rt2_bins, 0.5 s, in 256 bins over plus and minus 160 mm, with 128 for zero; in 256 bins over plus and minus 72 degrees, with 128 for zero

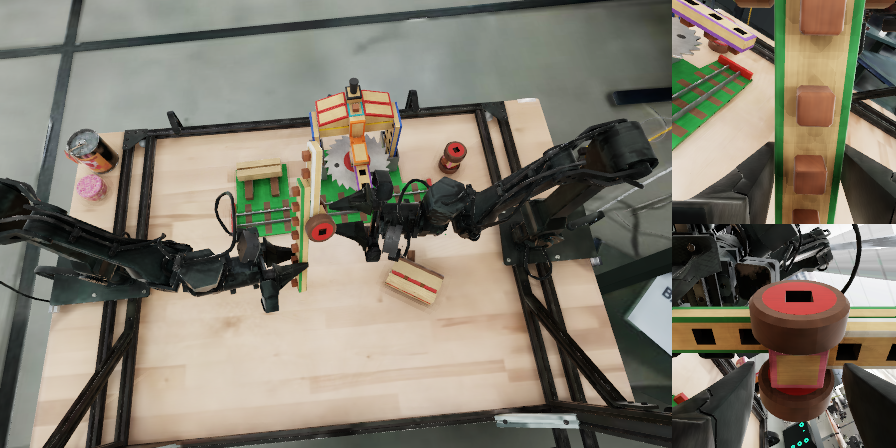R 0 -25 243, 6 99 10, 48 -12 87, 44. L -50 49 168, 19 -95 -25, -86 -29 42, 31. Camera -261 -15 890, 36 -2 -93, -9 -100 -2

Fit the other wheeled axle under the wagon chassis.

0 188 51 102 99 145 135 83 89 116 165 111 79 94 253
